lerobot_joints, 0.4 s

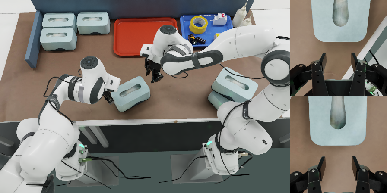R joints -56 26 100 -136 -19 135 -60, 333 -32 103, -11 21 -97, 88 48 0, 52. L joints -11 -57 -41 -165 -40 117 45, 215 189 110, 3 -6 -100, -87 -49 0, 53. Camera -292 11 1175, 43 -1 -90, -2 -100 0
{"right_j1.pos": -55.6, "right_j2.pos": 25.8, "right_j3.pos": 100.0, "right_j4.pos": -135.8, "right_j5.pos": -18.6, "right_j6.pos": 134.7, "right_j7.pos": -59.5, "right_grip.pos": 59, "left_j1.pos": -11.2, "left_j2.pos": -56.8, "left_j3.pos": -41.2, "left_j4.pos": -165.5, "left_j5.pos": -40.0, "left_j6.pos": 116.8, "left_j7.pos": 45.3, "left_grip.pos": 60}

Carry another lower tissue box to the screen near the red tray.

{"right_j1.pos": -40.0, "right_j2.pos": 24.0, "right_j3.pos": 82.7, "right_j4.pos": -137.9, "right_j5.pos": -20.7, "right_j6.pos": 143.6, "right_j7.pos": -59.3, "right_grip.pos": 60, "left_j1.pos": -10.4, "left_j2.pos": -45.9, "left_j3.pos": -50.3, "left_j4.pos": -169.3, "left_j5.pos": -47.7, "left_j6.pos": 131.5, "left_j7.pos": 47.4, "left_grip.pos": 60}
